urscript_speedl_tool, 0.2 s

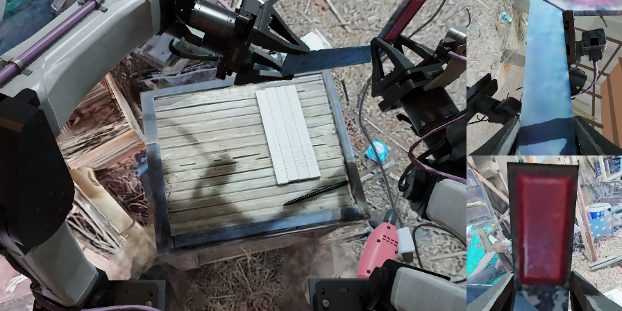R 222 461 352, -39 -7 92, 86 34 39, 41. L 73 428 302, 93 26 -27, 32 -92 22, 40. Camera 698, -1 93 36, 100 1 0

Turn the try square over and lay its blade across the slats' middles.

speedl(in_tool([0.000, 0.001, 0.000, -0.01, 0.00, 0.01]), a=5) # right
rq_move(255) # right
speedl(in_tool([0.001, -0.002, 0.001, 0.00, -0.01, -0.02]), a=5) # left
rq_move(255) # left
